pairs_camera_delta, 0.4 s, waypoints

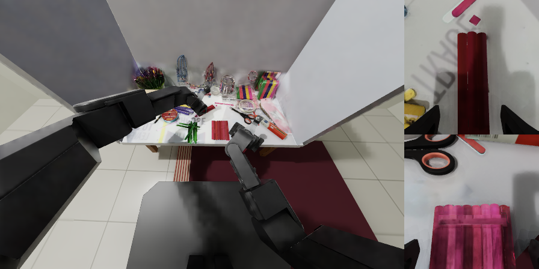R 226 6 575, 44 -6 89, 74 59 -33, 99. L 1 -150 667, 44 17 88, 57 71 -42, 57. Base. Camera 528, 0 -51 -86

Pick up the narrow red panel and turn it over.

R: position x=-1 y=+3 z=+10 rotation rx=+0.2 ry=-0.2 rz=-0.5 grip=+1 | L: position x=+3 y=-1 z=+3 rotation rx=+0.9 ry=+0.3 rz=+0.1 grip=-1 | base forward=+0 left=+0 turn_left=+0.0
